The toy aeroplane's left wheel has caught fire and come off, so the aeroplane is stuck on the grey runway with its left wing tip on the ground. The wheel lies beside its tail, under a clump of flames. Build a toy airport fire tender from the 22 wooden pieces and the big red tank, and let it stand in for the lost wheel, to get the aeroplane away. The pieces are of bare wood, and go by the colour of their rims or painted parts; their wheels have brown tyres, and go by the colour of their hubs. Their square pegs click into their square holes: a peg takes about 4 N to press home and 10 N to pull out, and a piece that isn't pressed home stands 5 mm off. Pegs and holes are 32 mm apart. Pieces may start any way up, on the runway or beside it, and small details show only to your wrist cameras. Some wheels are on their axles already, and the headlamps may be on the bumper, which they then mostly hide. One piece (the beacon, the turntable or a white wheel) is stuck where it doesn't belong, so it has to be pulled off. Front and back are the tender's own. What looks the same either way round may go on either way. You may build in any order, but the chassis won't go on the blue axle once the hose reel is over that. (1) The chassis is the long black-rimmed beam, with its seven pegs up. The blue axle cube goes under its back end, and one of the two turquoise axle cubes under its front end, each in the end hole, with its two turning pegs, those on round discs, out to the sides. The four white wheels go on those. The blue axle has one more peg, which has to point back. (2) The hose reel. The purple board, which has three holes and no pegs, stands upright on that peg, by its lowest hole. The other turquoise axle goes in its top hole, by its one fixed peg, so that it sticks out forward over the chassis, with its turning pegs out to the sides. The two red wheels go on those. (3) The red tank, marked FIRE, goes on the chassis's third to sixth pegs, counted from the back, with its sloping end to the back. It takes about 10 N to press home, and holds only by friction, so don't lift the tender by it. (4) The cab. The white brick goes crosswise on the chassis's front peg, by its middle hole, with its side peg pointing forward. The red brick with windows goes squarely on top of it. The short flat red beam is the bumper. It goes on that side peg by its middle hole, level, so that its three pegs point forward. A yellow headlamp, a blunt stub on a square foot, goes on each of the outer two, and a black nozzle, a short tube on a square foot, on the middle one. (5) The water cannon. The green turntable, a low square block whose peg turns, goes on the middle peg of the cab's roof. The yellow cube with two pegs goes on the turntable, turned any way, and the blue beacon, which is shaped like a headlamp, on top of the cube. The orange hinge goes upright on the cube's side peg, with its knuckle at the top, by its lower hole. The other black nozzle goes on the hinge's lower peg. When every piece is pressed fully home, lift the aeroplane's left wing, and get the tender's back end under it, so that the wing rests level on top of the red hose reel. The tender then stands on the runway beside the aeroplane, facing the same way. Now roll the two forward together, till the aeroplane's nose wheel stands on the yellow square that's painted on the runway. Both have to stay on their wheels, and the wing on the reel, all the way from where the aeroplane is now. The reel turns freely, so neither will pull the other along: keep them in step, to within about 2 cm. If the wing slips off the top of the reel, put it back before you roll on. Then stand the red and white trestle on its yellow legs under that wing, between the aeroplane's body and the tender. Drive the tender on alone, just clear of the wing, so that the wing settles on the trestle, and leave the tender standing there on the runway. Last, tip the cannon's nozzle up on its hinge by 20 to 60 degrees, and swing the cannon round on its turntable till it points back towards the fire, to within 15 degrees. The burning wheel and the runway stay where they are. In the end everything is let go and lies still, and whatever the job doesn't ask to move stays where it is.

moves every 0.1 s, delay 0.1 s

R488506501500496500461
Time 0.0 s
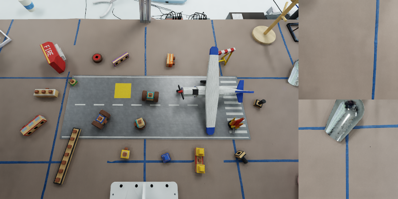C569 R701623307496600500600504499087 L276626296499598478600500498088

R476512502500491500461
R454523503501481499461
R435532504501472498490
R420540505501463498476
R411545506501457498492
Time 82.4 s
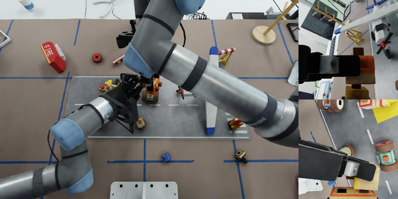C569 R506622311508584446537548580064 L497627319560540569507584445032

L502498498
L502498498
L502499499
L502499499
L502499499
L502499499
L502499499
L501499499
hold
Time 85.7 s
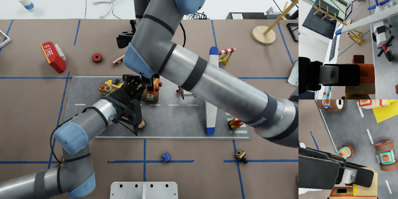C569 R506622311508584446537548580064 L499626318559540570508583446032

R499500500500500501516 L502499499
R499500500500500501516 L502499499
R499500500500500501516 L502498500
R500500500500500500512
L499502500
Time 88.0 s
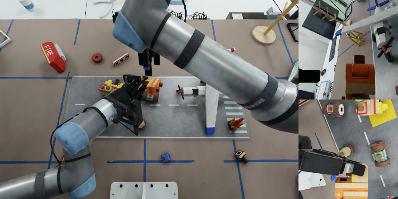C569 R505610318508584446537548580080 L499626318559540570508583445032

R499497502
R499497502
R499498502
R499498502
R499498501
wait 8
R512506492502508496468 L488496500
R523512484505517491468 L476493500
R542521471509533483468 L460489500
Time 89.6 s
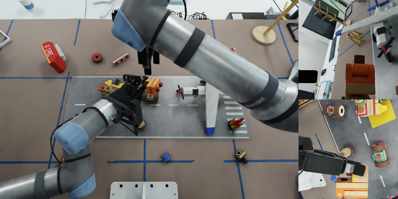C569 R506609318507584447540546579080 L498626318559540570508583445032

R557530460512547476490 L448485502
R564534452514558473484 L449485502
R569536448516566471500 L454486501
R570536447516572471500 L468490501
R571537446516576472500 L479494501
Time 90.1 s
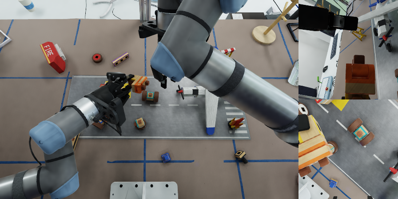C569 R522617307503590456583522551048 L485622318559540570508583445032

R573538444516582473500 L488496501
R575539443516587474500 L494498501
R578539441516592476500 L496498501
R581540440516597477500 L498499501
R584541438516602480500 L498499501
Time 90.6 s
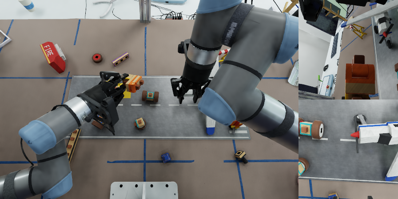C569 R539626295499595468599498490048 L482621318559540570508583445032

R587542436515607482500
R590543434515612485500
R594543432514617488500
R597544429514622492500
R601544427513627495500
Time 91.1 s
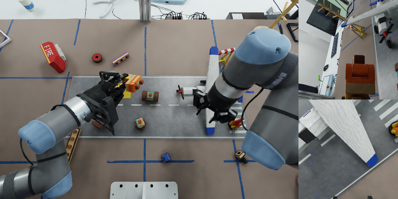C569 R556636283495598483568491428048 L482621318559540570508583445032

R606545424512631500500
R611546421512635504500
R613545420510634508500
R616545418510632511500
R609540424509621513500
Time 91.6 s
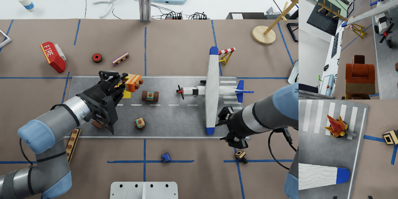C569 R573646271491600498502498400048 L482621319559540570508583445032

R602534429508610514500
R587526440506593513500
R573518451505576512500
R558510463504559511500
R543504474503543509500
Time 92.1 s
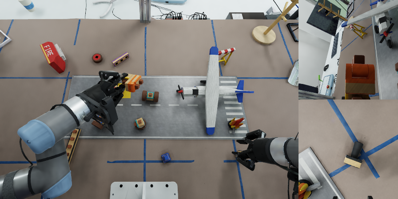C569 R591654257487598513436501423048 L482621319559540570508583445032

R528502484501527506500
R517501491500514503500
R510501495500507501500
R506502497
R505502498
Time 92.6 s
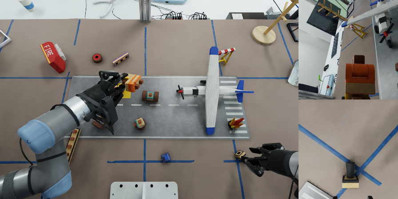C569 R597654253485597517420498440048 L482621319559540570508583445032

R504502498
R503502498
R503502498
R503502498
R503501499
R503501499
R503501499
R503501499
R503501499
R502501499
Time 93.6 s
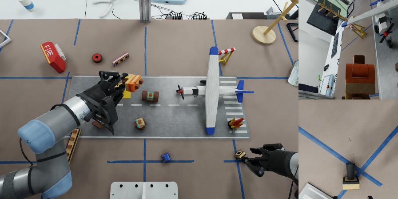C569 R598655253485597517419498441048 L482621319559540570508583445032

R502501499
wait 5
R501510499
R502520497
R501530497
R499537498499500500500
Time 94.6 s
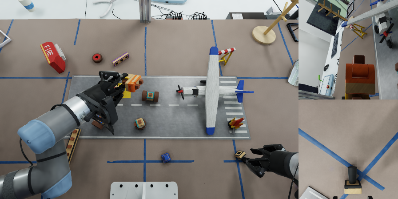C569 R599658252486598517420499441048 L482621319559540570508583445032

R497536500
R496533502
R496523502
R496515502
R497508501
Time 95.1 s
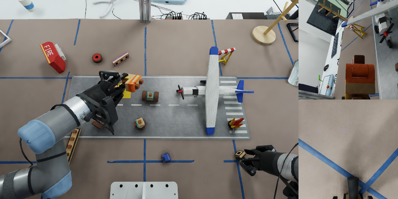C569 R599667252486598516420499441048 L482621319559540570508583445032

R498504501
R498501501500500500460
R498500501500500500460
R498500501500500500460
R498500501
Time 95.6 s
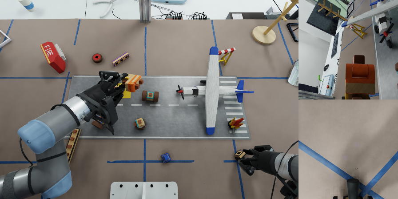C569 R599668253487598516420499440033 L482621319559540570508583445032

R498499501500500500467
R498499501500500500468
R498499501500500500468
R498499501
R498499501
R498499501
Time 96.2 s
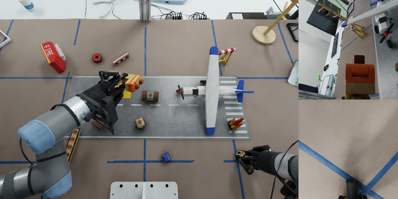C569 R599668253487598516420499440032 L482621319559540570508583445032

R498499501
hold
hold
hold
hold
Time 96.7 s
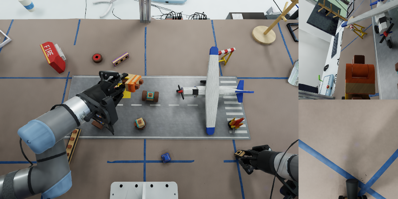C569 R598668253487598516420499440032 L482621318559540570508583445032

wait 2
R499487500501498501490 L505497484492502489490
R496474501501497501490 L509495469484504478490
R482458506503486505490 L514491451470508464490
R469446511505476507490 L518488438459511454490
R452436517511461512490 L520486430449514450490
R438429522516448516490 L520486426442516449490
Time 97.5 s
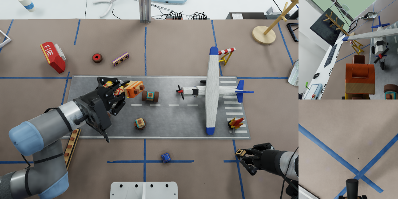C569 R593657255480596517429497430032 L486619306576535555527561425032

R430427526523439519490 L519485425436519453490
R424427528529434521490 L518485424432522457490
R423429528535432522490 L519484423430524463490
R423432528540433523490 L518484422429527468490
R425436528546435523490 L515485432439524477490
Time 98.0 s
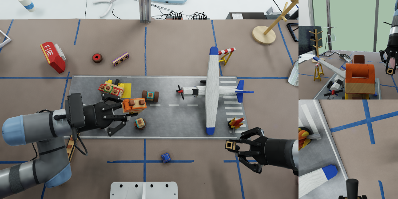C569 R571636263448584517485511402032 L492615283597518517520485403032

R425438527551438523490 L512487441450521483490
R426441527556442523490 L508491460467515490490
R426443527560446524490 L505494475480510495490
R426445526564451524490 L503497487489505497490
R426446526567456525490 L502499493495503499490
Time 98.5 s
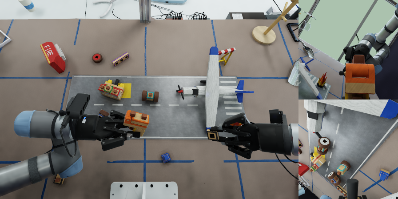C569 R548618271420557515532564430032 L495612269600507494498446416032

R425448526570462525490 L501499497
R424449525572466526490
R421451525574473526490
R418452524575477527490
R419456522571484526490
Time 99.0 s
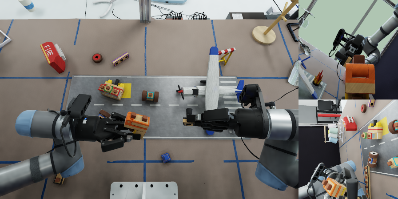C569 R524603278403522511523597506032 L495612269600506492497444417032

R420460519566489525490
R432469514553494521490
R444477509541497516490
R462486505526499511490
R476492503515499506490
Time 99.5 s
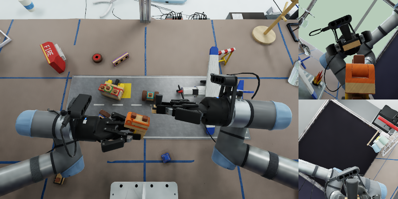C569 R503592283400495507500579561032 L495611268600506492497444417032

R487497501508500503490
R493499500504500501490
R497500500
hold
hold
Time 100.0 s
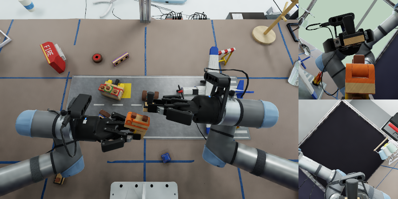C569 R500591284401492506498575566032 L495611269600506492497444417032

hold
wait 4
R496506495500499500490
R492511491501498499490
R492512491
R492511491
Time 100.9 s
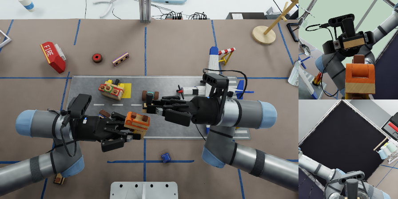C569 R499593283400492505498575567032 L495611269600506492497444417032

R494510493
R496508494
R499505494
R501502494
R503501495
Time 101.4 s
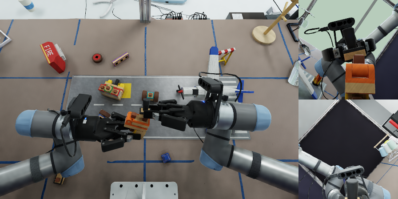C569 R498595281400493504497574567032 L495611269600506492497444417032

R504500495
R504499496506504504490
R503499496511508507490
R503499496515512510490
R503500496518515512490
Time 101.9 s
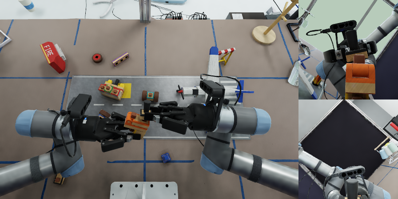C569 R498595280401489508498570571032 L495611268600506492497444417032

R503501496518515512490
R503501496517515511490
R501501497513511509490
R500502498510508506490
R500502499506505504490
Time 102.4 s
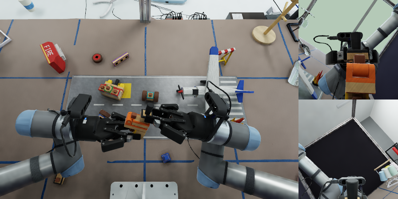C569 R499595279405476519502557582032 L495611269600506492497444417032

R500501499504503502490
hold
hold
hold
hold
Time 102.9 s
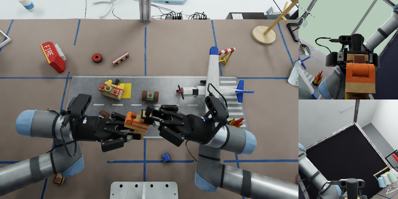C569 R499596279406473521503554584032 L495611269600506492497444417032

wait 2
R499501499
R499503498
R498504497
R497505497
R497506496
R497506496
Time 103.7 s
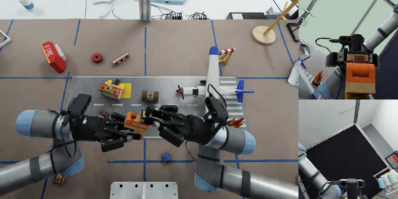C569 R499596278406473521503554584032 L495612268600506492497444417032

R497505497
R498504497
R498504497
R498503498
R498503498
R498503498
R498503498
R499502498
R499502498
R499502498
R499502498
R499502498
R499502498
R499502498
R499502498
R499501499500500500517
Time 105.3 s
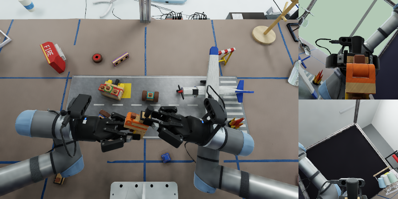C569 R498597278406473521503554584032 L495612268599506492497444417032

R500500500500500500517
R510503498500500500517
R520506495500500500517
R534510493500500500511
R543512491
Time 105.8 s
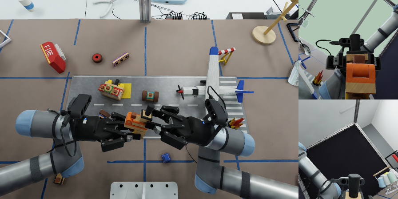C569 R501598277406473521503554584049 L495612269600506492497444417032

R542512491 L493504510497500506490
R537510492 L485509521493500511490
R526507494 L471516539486499525490
R517504496 L459522555480497536490
R509502498 L450525565476494545490
